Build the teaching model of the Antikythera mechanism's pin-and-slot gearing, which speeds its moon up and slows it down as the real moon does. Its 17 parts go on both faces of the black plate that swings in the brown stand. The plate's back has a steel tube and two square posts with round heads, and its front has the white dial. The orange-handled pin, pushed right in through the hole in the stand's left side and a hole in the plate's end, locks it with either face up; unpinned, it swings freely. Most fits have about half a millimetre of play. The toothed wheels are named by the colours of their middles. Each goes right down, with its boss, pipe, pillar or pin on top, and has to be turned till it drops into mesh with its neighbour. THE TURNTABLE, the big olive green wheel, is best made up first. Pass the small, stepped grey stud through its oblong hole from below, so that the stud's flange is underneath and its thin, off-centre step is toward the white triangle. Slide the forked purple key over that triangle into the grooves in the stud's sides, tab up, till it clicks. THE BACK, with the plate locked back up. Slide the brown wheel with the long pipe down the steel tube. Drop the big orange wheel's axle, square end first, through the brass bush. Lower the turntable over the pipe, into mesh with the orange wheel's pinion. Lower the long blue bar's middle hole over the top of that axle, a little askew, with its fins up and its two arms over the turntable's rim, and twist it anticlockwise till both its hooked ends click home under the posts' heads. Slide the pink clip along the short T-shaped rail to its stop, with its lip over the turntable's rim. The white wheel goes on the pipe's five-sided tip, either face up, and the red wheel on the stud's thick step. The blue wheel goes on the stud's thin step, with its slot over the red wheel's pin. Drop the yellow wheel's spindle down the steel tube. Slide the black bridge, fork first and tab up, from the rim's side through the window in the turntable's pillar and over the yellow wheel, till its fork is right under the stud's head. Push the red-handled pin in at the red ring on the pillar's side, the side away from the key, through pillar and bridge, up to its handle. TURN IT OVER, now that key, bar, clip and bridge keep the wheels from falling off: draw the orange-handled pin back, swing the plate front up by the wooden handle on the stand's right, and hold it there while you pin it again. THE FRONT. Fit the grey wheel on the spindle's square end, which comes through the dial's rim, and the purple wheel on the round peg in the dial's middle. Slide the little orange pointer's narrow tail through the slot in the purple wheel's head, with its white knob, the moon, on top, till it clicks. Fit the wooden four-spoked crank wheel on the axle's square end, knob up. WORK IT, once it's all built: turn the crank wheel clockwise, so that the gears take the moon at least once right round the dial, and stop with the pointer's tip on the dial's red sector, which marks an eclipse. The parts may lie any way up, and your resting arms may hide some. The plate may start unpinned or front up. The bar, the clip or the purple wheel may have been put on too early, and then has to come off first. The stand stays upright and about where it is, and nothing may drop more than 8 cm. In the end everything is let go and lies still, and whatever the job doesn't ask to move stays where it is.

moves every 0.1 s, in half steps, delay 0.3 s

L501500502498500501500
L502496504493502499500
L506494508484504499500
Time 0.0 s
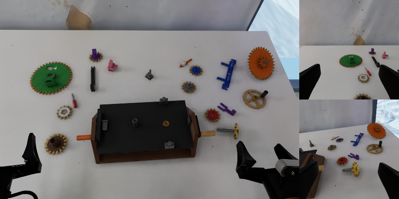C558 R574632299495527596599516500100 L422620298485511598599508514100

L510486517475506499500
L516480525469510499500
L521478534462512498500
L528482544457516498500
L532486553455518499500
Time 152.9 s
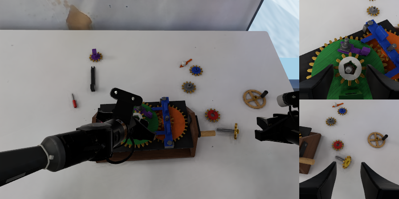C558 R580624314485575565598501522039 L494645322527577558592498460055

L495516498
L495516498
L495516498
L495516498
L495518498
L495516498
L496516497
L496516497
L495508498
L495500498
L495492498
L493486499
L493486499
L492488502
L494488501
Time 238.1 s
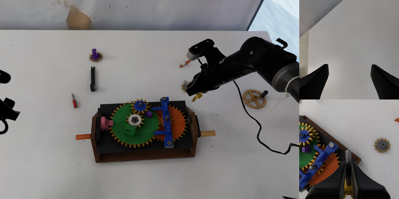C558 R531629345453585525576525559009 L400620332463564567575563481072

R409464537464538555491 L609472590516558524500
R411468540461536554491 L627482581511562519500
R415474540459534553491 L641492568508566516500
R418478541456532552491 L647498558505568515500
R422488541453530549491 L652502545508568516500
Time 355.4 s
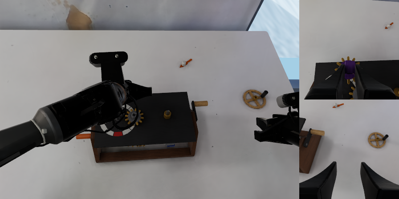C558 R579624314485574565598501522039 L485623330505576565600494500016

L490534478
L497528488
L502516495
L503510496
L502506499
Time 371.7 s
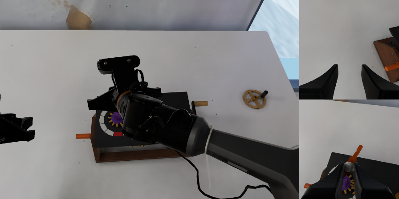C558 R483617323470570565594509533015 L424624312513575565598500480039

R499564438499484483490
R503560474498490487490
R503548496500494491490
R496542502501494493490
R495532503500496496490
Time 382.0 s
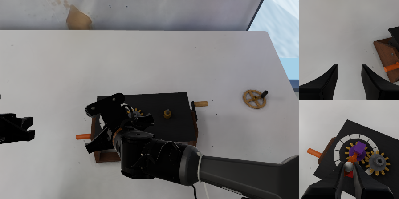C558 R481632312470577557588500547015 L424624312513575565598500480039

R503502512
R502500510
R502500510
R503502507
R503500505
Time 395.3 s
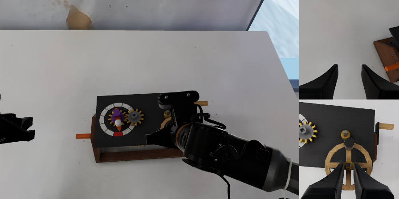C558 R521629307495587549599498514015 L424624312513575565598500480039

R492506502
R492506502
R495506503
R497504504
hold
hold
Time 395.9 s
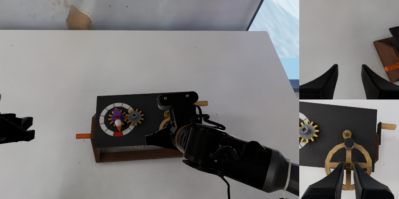C558 R521629307494587549599499514015 L424624312513575565598500480039

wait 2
R498500514
R495496531
R490492545
R486486551504498503490
R486486549
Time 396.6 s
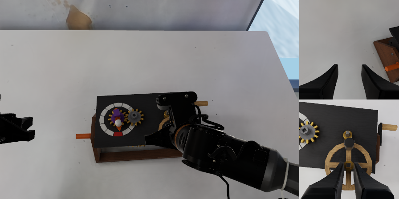C558 R521630309495587549599498514015 L424624312513575565598500480039

R486488544
R489488532
R489490528
R490490525
R491492522
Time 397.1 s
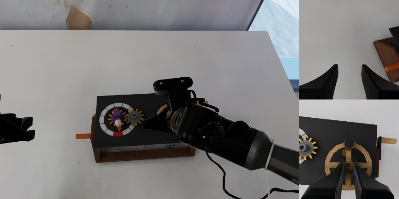C558 R519629318494586551599498515015 L424624312513575565598500480039

R492492520
R492492515
R492498511
R493504508
R494506505
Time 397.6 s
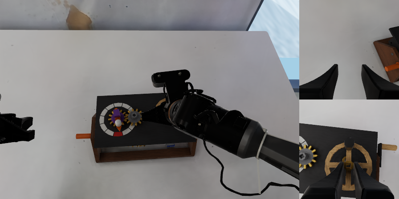C558 R518628322495586551599497515015 L424624312513575565598500480039

R497504504
hold
hold
hold
R502506499501500502490
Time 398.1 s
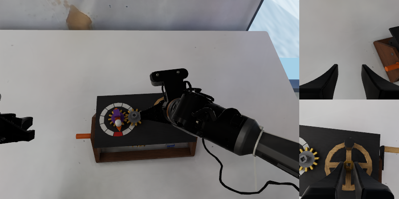C558 R517629323493586551599499516015 L424624312513575565598500480039

R502512499504500503490
R502510499
R501506502
R500506500
R500506500
R502508499
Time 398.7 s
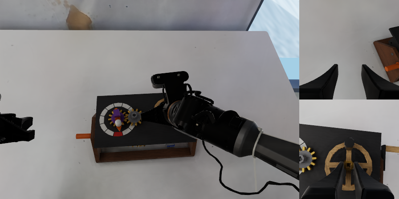C558 R517632323492585552599500516015 L424624312513575565598500480039

R502506499
hold
hold
hold
hold
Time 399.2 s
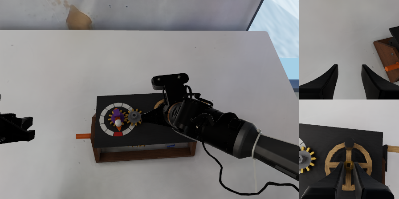C558 R517633323492585552599500516015 L424624312513575565598500480039

R500506500
R498512501
R498512501
R499508503
hold
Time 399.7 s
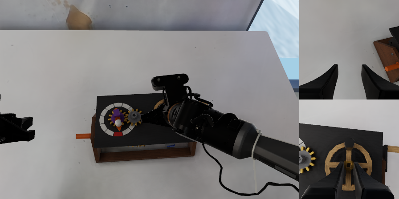C558 R517634323492585552599500516015 L424624312513575565598500480039

hold
hold
R498500501500500500514
R498500501500500500513
R498500501501500502509
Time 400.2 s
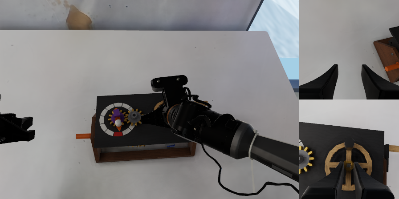C558 R517635323492585552599499516017 L424624312513575565598500480039

hold
hold
hold
R502486495
R505470491
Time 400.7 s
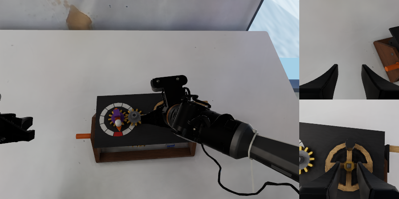C558 R517635324492585552599500516027 L424624312513575565598500480039

R505458487
R504448485499500498500
R503460488
R502474490
R500486491
R500488491
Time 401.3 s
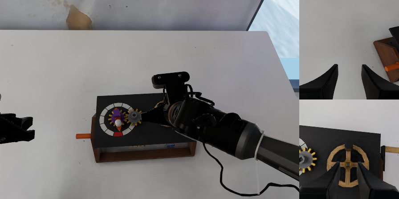C558 R518629323493585553599499515027 L424624312513575565598500480039

R501488493
R501488493
R500490496
R499494498
hold
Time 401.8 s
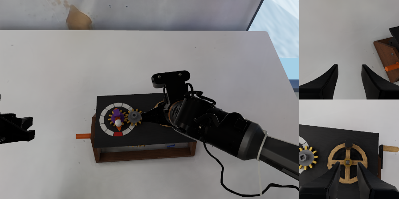C558 R518628322493585552599499515027 L424624312513575565598500480039

hold
hold
R498494501498488501509
R499488503496474502509
R496484506497464504505
R492482511498460505500
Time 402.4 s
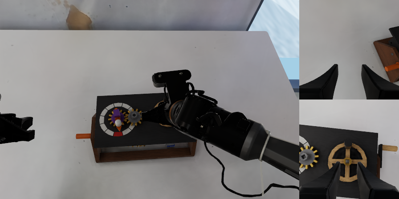C558 R518628321492585552599499517031 L424624312513575565598500480039

R489484514501460506500
R488486517503462507500
R489486523506462508500
R489488528508464507500
R490492531512464506500
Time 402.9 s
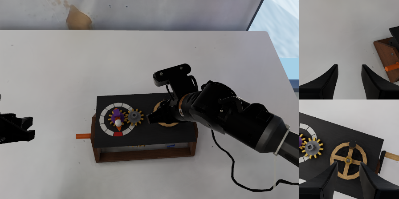C558 R518625322479587544591501541035 L424624312513575565598500480039

R490496536514466507500
R493498537513472505500
R496504537511476504500
R497510530508482503500
R497510526507488501500
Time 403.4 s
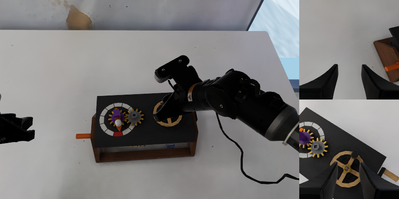C558 R517622327464583542578501563035 L424624312513575565598500480039

R496508520505494502500
R498508514
R500508513
R499508512
R500508513
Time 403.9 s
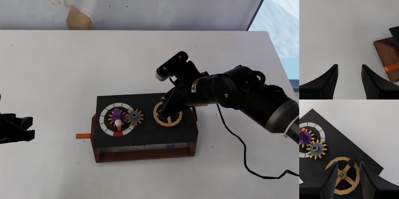C558 R516623329460582541571499571035 L424624312513575565598500480039

R500508509
R501506506
R501504502
R502504499
R501504497
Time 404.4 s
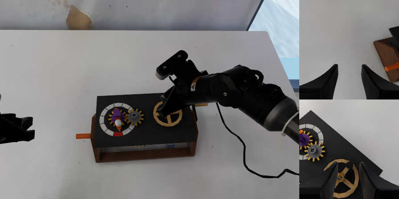C558 R516623331459581542572499570035 L424624312513575565598500480039

R501504497
hold
hold
hold
hold
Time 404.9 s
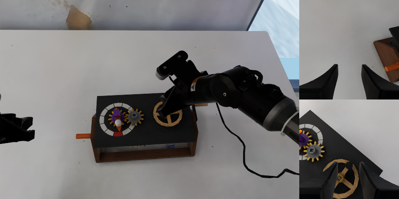C558 R516624331460581542572499570035 L424624312513575565598500480039

R497510504
R496518506
R496524506
R496522506
R497514504
R495512504
R495514504
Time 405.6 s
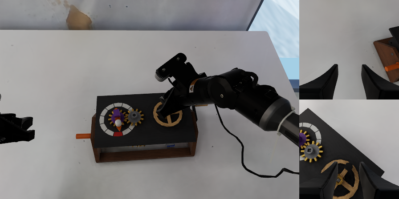C558 R516627332460581542572499570035 L424624312513575565598500480039

R495516504
R495516503
R496510502
R497506499
R497502499500500500473
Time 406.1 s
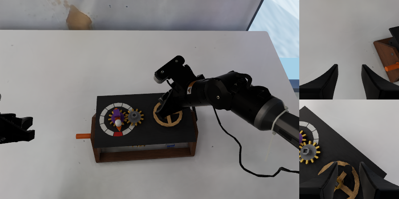C558 R516630333460581542572499570035 L424624312513575565598500480039

R497500499500500500473
R497500499500500500486
R497500499500500500495
R497500499500500500495
R500500500500500500495
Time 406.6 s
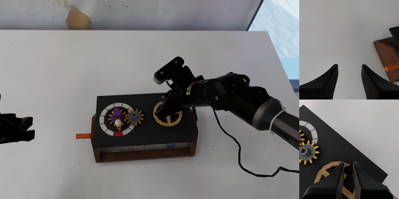C558 R516631333460581542572499569014 L424624312513575565598500480039

R500500500500500500504
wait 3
R515500499
R530500497
R539502488
R546502480
R545504470
R541504461
R530506452
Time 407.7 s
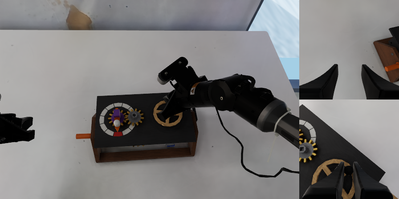C558 R519631333459580543572500569014 L424624312513575565598500480039

R521506446
R506506444
R498504444
R485504445
R475504448
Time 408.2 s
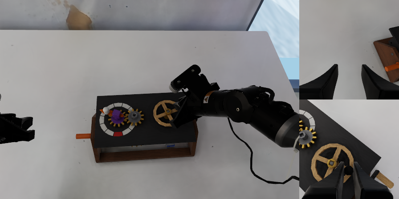C558 R525631326459580545573499569014 L424624312513575565598500480039

R462504454
R454504460496496500500
R446504470
R442502485
R449502504
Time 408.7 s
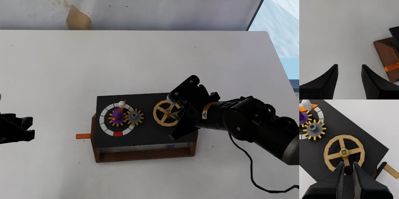C558 R522631319461581544573498568014 L424624312513575565598500480039

R454502515
R462500527
R468500535
R478500542
R486500544
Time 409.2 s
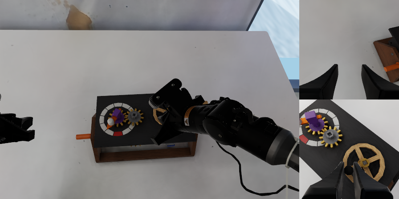C558 R512631318460581542572499570014 L424624312513575565598500480039

R497500546
R507500548
R518498542
R524500537
R526500532
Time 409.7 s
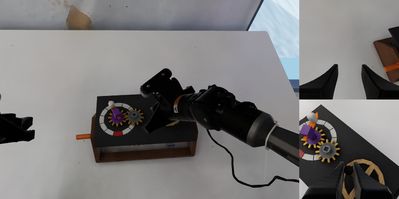C558 R508631326459581542572500570014 L424624312513575565598500480039

R524500522
R526500518
R527500516
R532500516
R534500515
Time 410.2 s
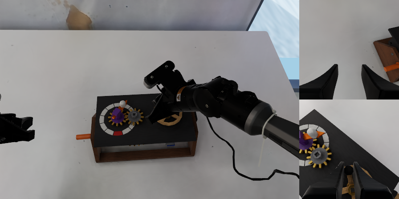C558 R510631330458581542572501570014 L424624312513575565598500480039

R535500512
R528500507
R521500501
R517500499
R515500499
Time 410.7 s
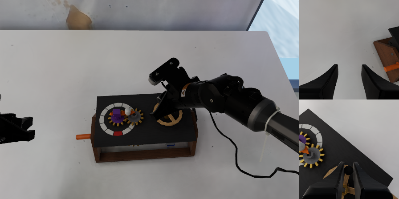C558 R513631333459580543572500570014 L424624312513575565598500480039

R515500499
R515500499
R514500498
R510500498
R505500496
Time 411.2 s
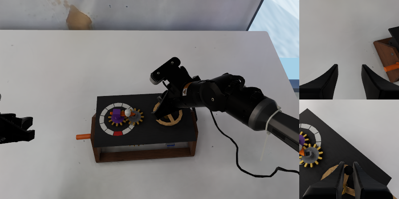C558 R514631333459581543572500570014 L424624312513575565598500480039

R502500495
R500500496
hold
hold
R505500497
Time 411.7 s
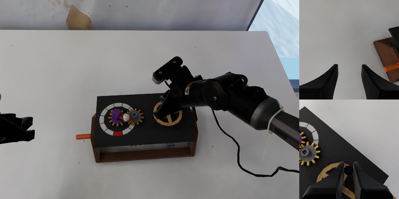C558 R515631333459581543572499570014 L424624312513575565598500480039

R511500499
R515500499
R517500499
R516502497
R514502496
R507502497
hold
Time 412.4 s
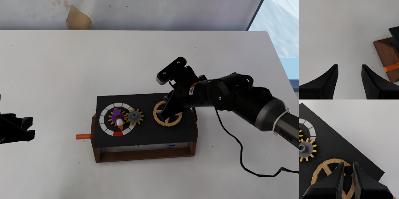C558 R518631333460581543571498570014 L424624312513575565598500480039

hold
hold
hold
R492502502
R486502502
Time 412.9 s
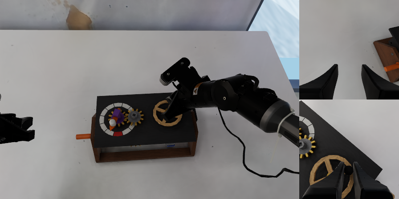C558 R519631333460581542571498570014 L424624312513575565598500480039

R486500504
R488500503
R489500505
R489500505
R488500503
R488500503
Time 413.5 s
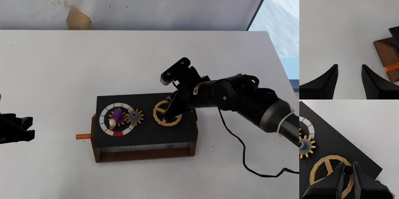C558 R519631333460581542572499570014 L424624312513575565598500480039

R491500504
R493500503
R496500502
hold
hold
hold
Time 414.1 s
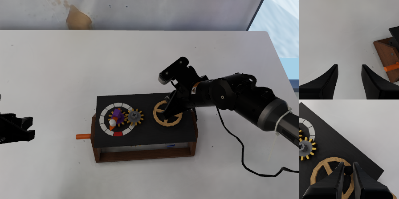C558 R518631333460581542572499570014 L424624312513575565598500480039

R492500502
R487500502
R489500501
R494500501
R496500500
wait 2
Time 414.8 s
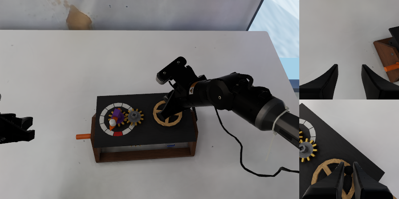C558 R517631333460581542572499570014 L424624312513575565598500480039

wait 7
R494500501
R488500499
R490500498
R495500498
hold
hold
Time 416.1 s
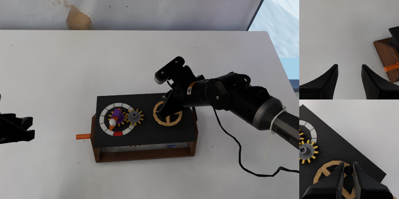C558 R516631333460581543572499570014 L424624312513575565598500480039

hold
R492500497
R487500495
R489500496
R492500497
R496500497
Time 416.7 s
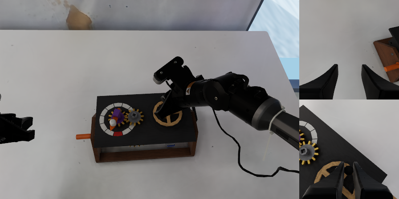C558 R515631333460581543572499570014 L424624312513575565598500480039

hold
hold
hold
hold
R497500499501500502522
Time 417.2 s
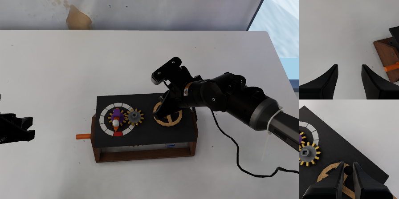C558 R514631333460581543572499569014 L424624312513575565598500480039

R497500499501500502522
R501500502500502500514
R507498506
R508498507
R507498506
R507498506
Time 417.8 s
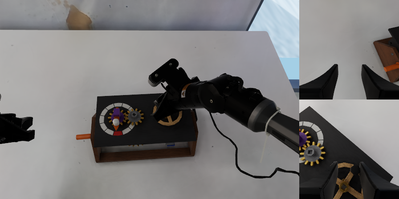C558 R512631332459581542571500570035 L424624312513575565598500480039

R511480499
R515462495
R517444490
R516432488
R511448490
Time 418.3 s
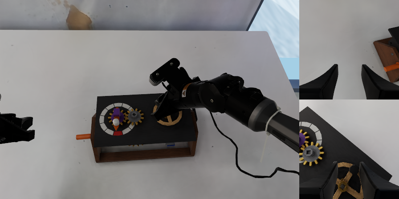C558 R514630332460582542572500569035 L424624312513575565598500480039

R506468493
R505484496
R504488498
R504486498
R502486499
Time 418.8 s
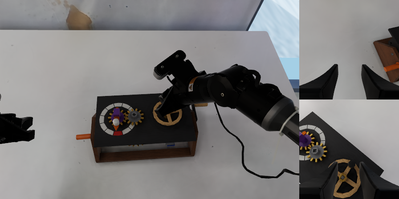C558 R515623330460582542572500569035 L424624312513575565598500480039

R502488499
R502492499
hold
hold
hold
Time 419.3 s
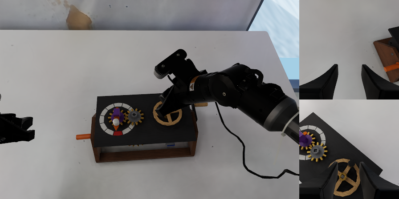C558 R516622330460581542572499570035 L424624312513575565598500480039

hold
hold
hold
hold
hold
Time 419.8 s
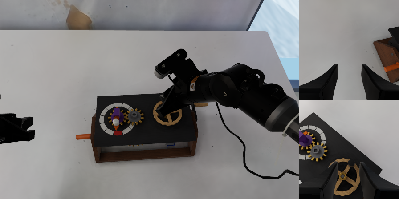C558 R516621330460581542572499570035 L424624312513575565598500480039

hold
hold
hold
hold
hold
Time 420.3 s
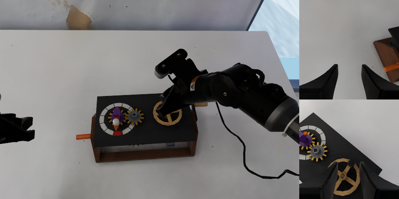C558 R516621330460581542572499570035 L424624312513575565598500480039

hold
hold
hold
hold
hold
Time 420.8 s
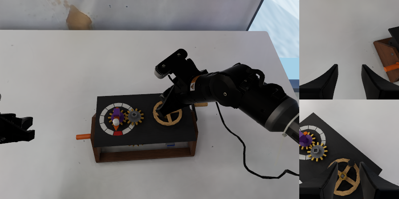C558 R516621330460581542572499570035 L424624312513575565598500480039

done
